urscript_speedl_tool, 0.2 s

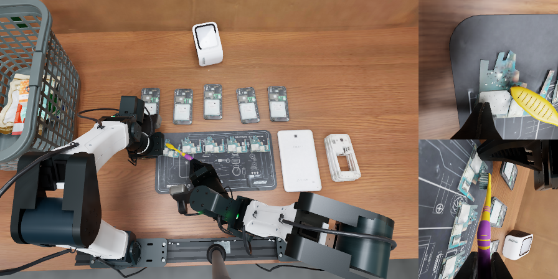R -41 712 168, -44 45 78, -26 -89 36, 11. L -155 764 217, 29 95 6, 96 -29 3, 0. Camera 783, 0 95 32, 100 0 0

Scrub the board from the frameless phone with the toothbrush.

speedl(in_tool([0.007, -0.037, -0.093, -0.04, 0.00, 0.02]), a=5) # right
rq_move(255) # right
speedl(in_tool([0.002, 0.000, 0.000, 0.00, 0.00, 0.00]), a=5) # left
rq_move(255) # left
